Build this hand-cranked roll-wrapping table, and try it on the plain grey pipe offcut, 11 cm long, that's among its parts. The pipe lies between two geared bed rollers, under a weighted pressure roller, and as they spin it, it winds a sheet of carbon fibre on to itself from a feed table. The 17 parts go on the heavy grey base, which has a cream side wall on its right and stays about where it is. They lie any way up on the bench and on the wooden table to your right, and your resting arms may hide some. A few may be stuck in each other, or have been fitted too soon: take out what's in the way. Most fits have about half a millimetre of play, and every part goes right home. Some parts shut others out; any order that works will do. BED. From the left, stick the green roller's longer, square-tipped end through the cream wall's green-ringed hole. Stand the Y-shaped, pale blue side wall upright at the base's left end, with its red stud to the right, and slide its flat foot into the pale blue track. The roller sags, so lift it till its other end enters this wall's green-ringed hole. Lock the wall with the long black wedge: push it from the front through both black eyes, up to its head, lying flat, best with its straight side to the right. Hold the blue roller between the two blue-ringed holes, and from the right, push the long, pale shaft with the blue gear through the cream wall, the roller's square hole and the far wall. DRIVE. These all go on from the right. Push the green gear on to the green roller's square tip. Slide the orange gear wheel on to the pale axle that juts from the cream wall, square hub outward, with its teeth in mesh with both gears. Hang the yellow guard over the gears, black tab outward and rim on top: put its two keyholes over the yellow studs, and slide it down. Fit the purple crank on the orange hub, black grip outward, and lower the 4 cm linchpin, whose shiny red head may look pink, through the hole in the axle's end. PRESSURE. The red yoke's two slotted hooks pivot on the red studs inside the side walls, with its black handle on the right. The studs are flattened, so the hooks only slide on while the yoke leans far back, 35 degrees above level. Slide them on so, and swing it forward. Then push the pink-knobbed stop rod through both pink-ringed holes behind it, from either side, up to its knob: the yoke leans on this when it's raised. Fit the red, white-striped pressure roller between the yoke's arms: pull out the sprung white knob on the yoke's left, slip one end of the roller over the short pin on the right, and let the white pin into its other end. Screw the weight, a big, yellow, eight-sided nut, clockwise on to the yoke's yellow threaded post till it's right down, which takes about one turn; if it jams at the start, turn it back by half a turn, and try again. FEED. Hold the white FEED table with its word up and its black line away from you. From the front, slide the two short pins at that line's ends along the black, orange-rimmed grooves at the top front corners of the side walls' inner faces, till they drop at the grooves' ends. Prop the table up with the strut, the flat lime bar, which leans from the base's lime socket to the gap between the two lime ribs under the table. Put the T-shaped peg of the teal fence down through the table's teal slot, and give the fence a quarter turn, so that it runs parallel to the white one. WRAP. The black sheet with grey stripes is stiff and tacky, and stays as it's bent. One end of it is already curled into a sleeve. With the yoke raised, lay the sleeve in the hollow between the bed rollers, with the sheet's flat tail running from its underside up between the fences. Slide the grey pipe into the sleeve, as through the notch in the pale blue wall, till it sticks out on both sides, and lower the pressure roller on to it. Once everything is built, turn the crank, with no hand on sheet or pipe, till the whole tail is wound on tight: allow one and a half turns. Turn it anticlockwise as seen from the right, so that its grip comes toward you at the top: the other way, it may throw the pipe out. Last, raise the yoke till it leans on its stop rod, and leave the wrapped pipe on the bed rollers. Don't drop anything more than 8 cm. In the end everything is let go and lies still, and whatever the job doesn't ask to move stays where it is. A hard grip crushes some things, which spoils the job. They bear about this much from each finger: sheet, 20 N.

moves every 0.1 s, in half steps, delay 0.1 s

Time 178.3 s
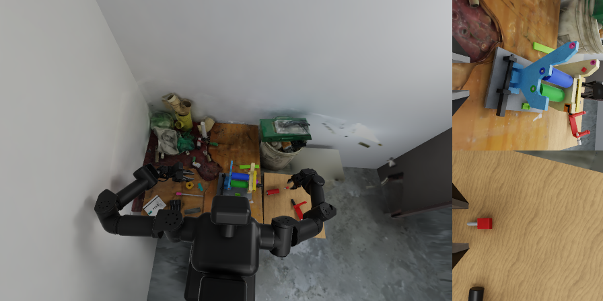C562 R625851364476597492529500404037e620763296 L453803363577563509511500401030e376730289

R507498497
R507498497
R507500497
R504500498
hold
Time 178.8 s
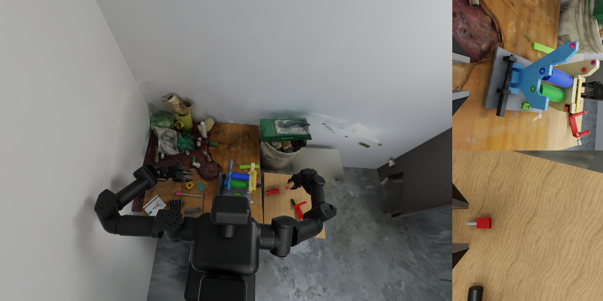C562 R625851364477597492529499404037e619764296 L453803363577563509511500401030e376730289

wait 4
R504520505501500502500
R506534508502498504500
R502530510
R498522510
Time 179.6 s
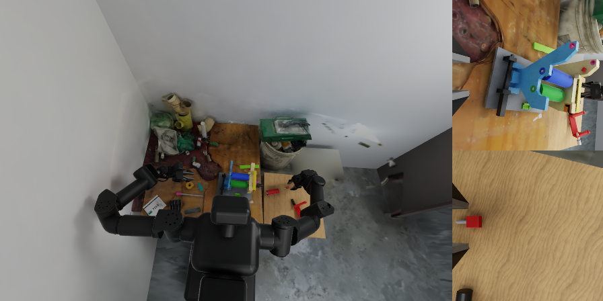C562 R627856365475597493529500404037e616764301 L453803363577563509511500401030e376730289

R494520505
R492520502
R494516501
R495512503
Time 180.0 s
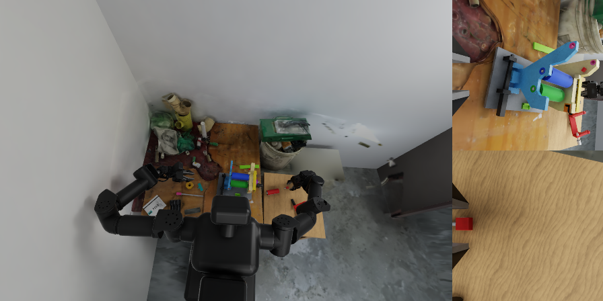C562 R626860365475597493529500404037e613765306 L453803363577563509511500401030e376730289

R495510503e481498524
R493510503
R492510506e479494530
R493510503e479492530
